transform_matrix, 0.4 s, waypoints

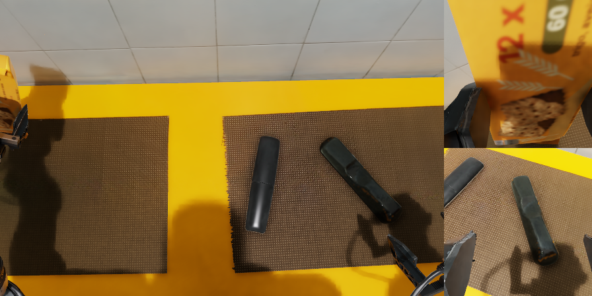R 169 -280 175, 74 30 -60, 38 -93 0, 80. L 338 326 208, 89 5 -46, -13 -92 -36, 58. Camera 149 0 701, 25 0 -97, 1 -100 0
right matrix: 0.558 0.375 0.740 0.169 0.228 -0.927 0.298 -0.280 0.798 0.003 -0.602 0.175; gripper: 0.080
left matrix: 0.445 -0.133 0.886 0.338 -0.380 -0.924 0.052 0.326 0.811 -0.359 -0.461 0.208; gripper: 0.058

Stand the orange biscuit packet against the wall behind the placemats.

right matrix: 0.557 0.375 0.741 0.169 0.229 -0.927 0.298 -0.280 0.798 0.003 -0.602 0.175
left matrix: 0.459 -0.020 0.888 0.427 -0.109 -0.994 0.034 0.322 0.882 -0.112 -0.458 0.131; gripper: 0.053
